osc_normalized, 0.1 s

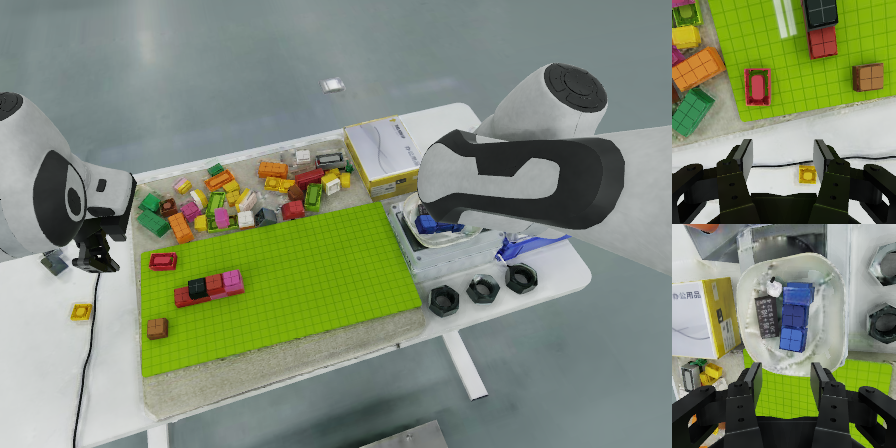R 535 -305 221, 32 8 -94, -95 4 -32, 40. L 620 262 174, 7 1 -100, -97 22 -6, 49. Camera 150 0 809, 54 -15 -82, -27 -96 0

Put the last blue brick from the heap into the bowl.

[0.000, 0.000, 0.000, 0.001, -0.002, -0.004, 0.06, 0.000, 0.000, 0.000, 0.000, 0.000, 0.000, -0.17]
